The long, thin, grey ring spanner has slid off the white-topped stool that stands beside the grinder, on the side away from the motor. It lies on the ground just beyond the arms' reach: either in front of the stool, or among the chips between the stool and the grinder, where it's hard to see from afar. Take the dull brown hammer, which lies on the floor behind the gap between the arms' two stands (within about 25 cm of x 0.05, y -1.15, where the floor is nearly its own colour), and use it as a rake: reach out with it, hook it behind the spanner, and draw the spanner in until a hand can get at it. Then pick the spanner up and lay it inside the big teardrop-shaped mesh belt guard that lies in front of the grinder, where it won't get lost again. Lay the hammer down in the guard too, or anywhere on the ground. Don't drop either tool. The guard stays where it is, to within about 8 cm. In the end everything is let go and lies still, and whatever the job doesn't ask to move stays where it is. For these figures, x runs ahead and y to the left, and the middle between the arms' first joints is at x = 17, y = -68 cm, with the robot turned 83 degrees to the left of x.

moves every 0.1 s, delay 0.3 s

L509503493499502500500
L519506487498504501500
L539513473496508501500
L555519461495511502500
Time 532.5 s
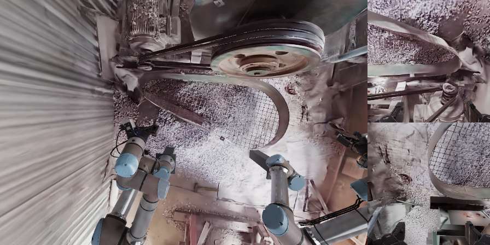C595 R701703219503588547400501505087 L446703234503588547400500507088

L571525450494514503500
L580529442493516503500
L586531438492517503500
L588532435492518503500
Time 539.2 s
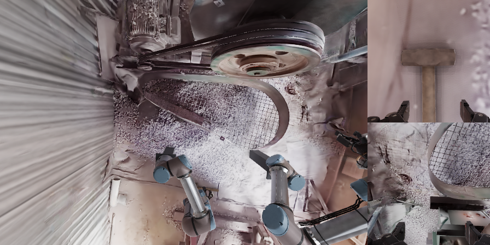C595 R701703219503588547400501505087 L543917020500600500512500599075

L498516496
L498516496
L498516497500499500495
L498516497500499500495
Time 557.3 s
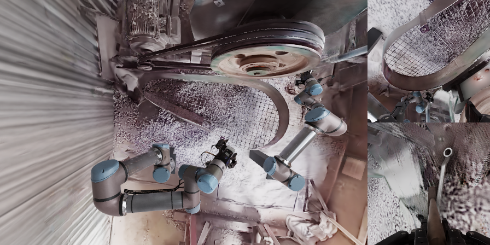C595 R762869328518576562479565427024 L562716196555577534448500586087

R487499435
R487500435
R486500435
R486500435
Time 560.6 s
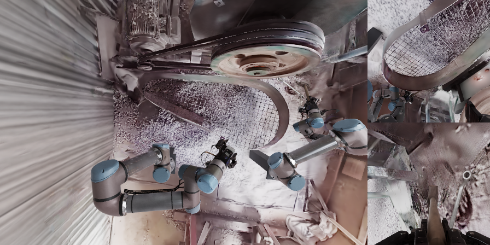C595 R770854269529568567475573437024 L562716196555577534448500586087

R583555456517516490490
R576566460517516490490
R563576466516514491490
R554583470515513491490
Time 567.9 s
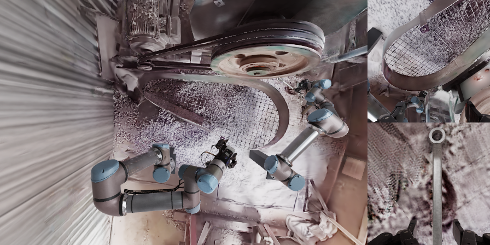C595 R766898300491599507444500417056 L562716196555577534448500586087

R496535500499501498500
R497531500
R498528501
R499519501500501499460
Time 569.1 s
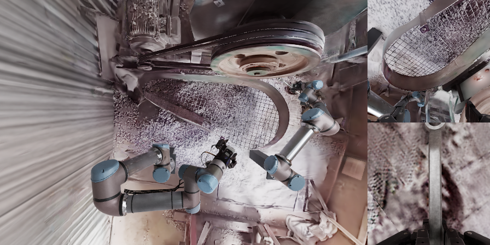C595 R765913300493600506443501418020 L562716196555577534448500586087

R500478499
R500453499
R501429501
R501407498500499499490
R500394492
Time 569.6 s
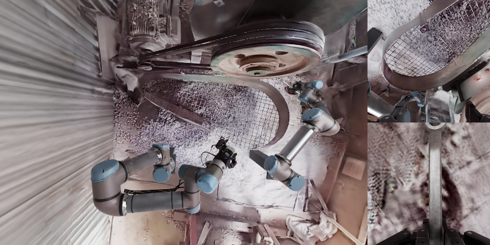C595 R764912299493600505443500418020 L562716196555577534448500586087

R499387482498496499490
R497384472497494499490
R496385460496492499490
R495387451496490499490
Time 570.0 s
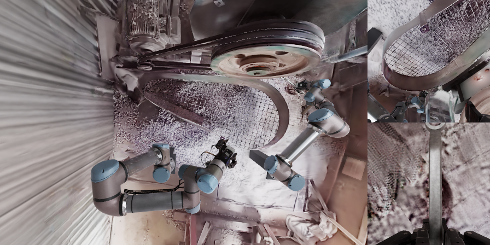C595 R764896299493600505444500417020 L562716196555577534448500586087

R494389444495489499490
R494391440495488499490
R491392437495487498490
R489394436494487498490
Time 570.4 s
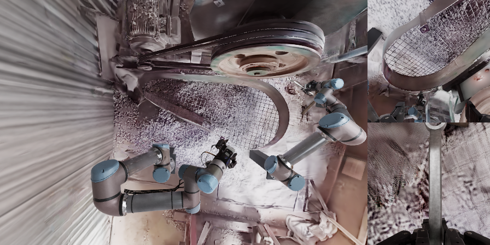C595 R763869292493600502448498414020 L562716196555577534448500586087

R478397436494486498490
R468401437494486498490
R449411441494486498490
R433420445494486498490
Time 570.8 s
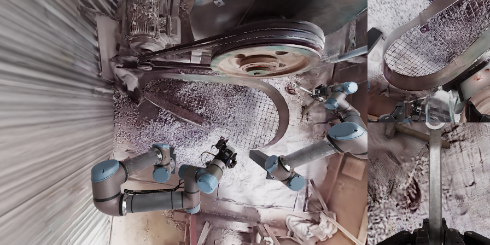C595 R761840276495600497459495409020 L562716196555577534448500586087

R414437454494486499490
R402450461494487499490
R392465469495488499490
R386475475495489499490
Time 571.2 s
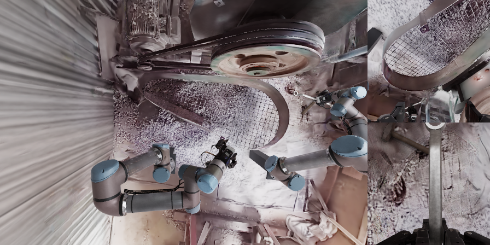C595 R751818262497600491469490405020 L562716196555577534448500586087

R383482479496490499490
R381486481496490499490
R381488482496490499490
R381488482496490498490
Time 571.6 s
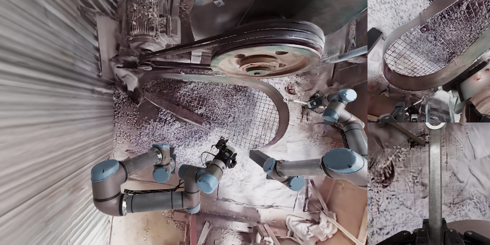C595 R726809254499599486479486403020 L562716196555577534448500586087

R381489482496490498490
R380489482496490498490
R381493482496490499490
R381498481496490499490
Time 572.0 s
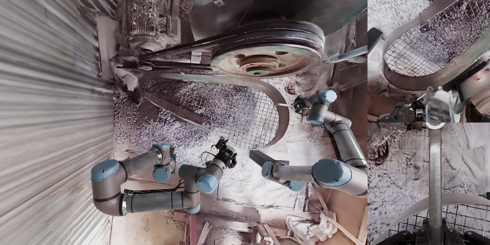C595 R697806250501598483487483402020 L562716196555577534448500586087

R389520482496490499490
R398540482496491499490
R421567485496492499490
R442588487497493499490
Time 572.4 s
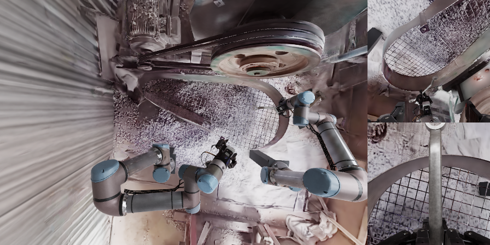C595 R669804246503598479495480402020 L562716196555577534448500586087

R461602489498494499490
R474611489498495499490
R484605489499496499490
R490597489499497500490
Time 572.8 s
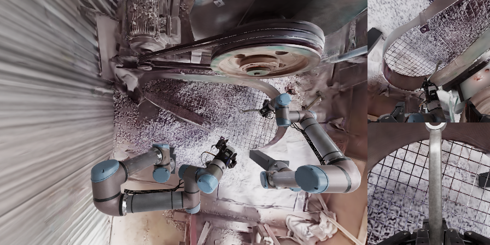C595 R648818242506597477502476403020 L562716196555577534448500586087

R495578489
R498562489
R500546490
R501536491
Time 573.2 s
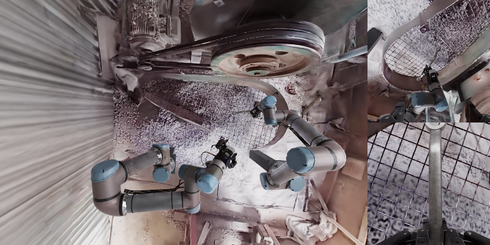C595 R643843240507597476505475403020 L562716196555577534448500586087

R501524493
R501515495
R501508497
R501504498
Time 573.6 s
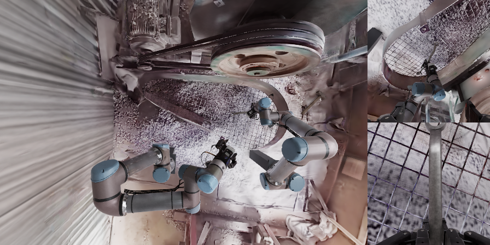C595 R643856238507597475506475403020 L562716196555577534448500586087

hold
hold
hold
R500498501
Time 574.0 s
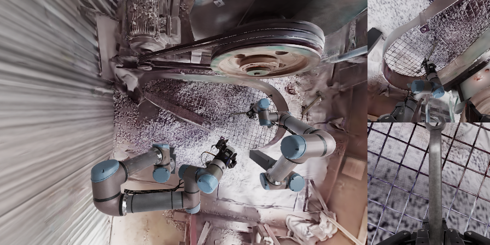C595 R643859237507597475506475403020 L562716196555577534448500586087

R500498501
R500498501
R500498501
R500498502
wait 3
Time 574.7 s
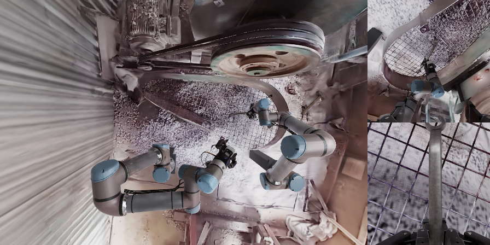C595 R643859237507597475506475403020 L562716196555577534448500586087

R500500501500500500520
R500500500500500500520
R499492502500500500525
R499484503500500500525
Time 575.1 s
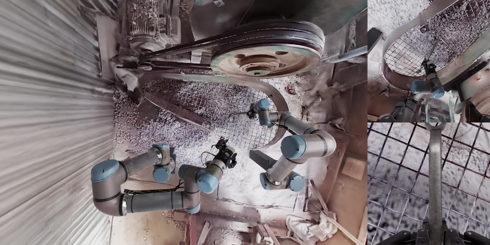C595 R643859237507597475506475403020 L562716196555577534448500586087

R498467506500500500529
R497453508500500500513
R497434508500500500514
R498419506500500500512
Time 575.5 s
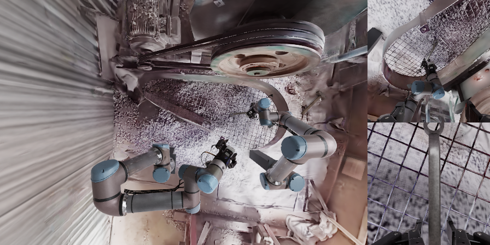C595 R643857238507597475506475403041 L562716196555577534448500586087

R499409503500500500509
R500402500500500500507
R500407498
R501414498
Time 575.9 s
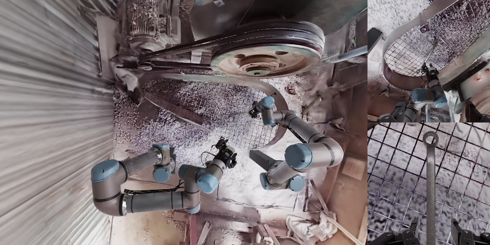C595 R643843240507597476506475403053 L562716196555577534448500586087

R501430497
R501445498
R501463498
R500478499
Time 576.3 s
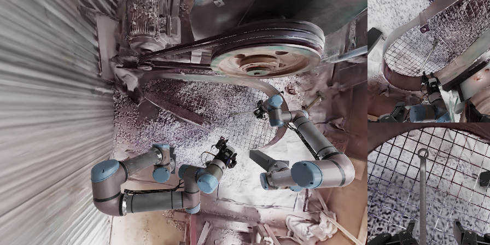C595 R643823240507597476506475403058 L562716196555577534448500586087

R500488499
R500495499
R500498499
hold
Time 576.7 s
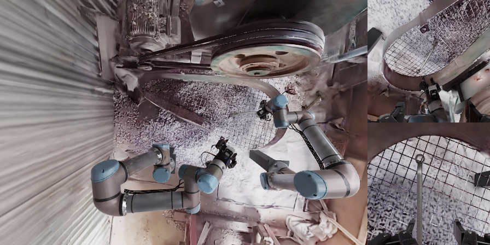C595 R643810240507597476506475403058 L562716196555577534448500586087

hold
hold
hold
hold
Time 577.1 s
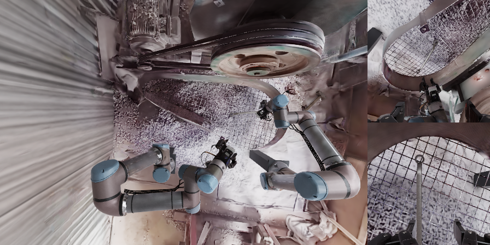C595 R643809240507597476506475403058 L562716196555577534448500586087

hold
hold
hold
hold
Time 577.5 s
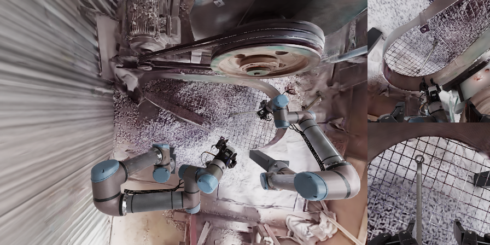C595 R643809240507597476506475403058 L562716196555577534448500586087

hold
hold
hold
hold
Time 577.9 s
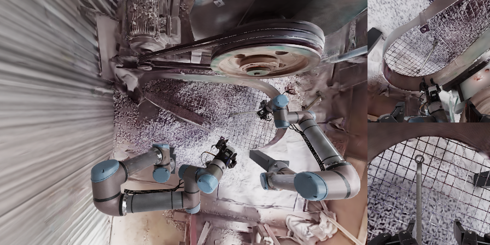C595 R643809239507597476506475403058 L562716196555577534448500586087

hold
hold
hold
hold
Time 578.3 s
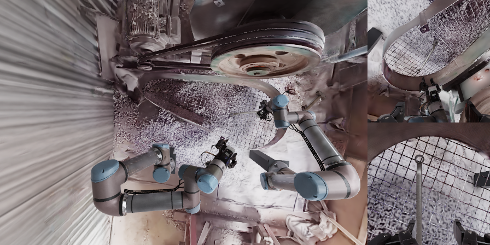C595 R643809239507597476506475403058 L562716196555577534448500586087

done
